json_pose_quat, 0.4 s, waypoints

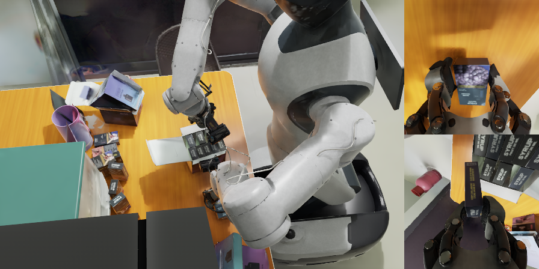R 278 -41 198, -31 -29 -91, 87 30 -39, 26. L 260 176 16, 8 -19 -98, -98 -19 -5, 55. Camera 353 634 1155, -4 -54 -84, -99 10 -1
{"right": {"position": [0.278, -0.041, 0.198], "rotation": [0.047, -0.554, -0.804, 0.210], "gripper": 0.026}, "left": {"position": [0.260, 0.176, 0.016], "rotation": [0.047, 0.767, -0.633, 0.094], "gripper": 0.055}}

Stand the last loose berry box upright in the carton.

{"right": {"position": [0.278, -0.040, 0.198], "rotation": [0.047, -0.554, -0.805, 0.210], "gripper": 0.000}, "left": {"position": [0.271, 0.185, 0.048], "rotation": [0.050, 0.784, -0.614, 0.081], "gripper": 0.016}}
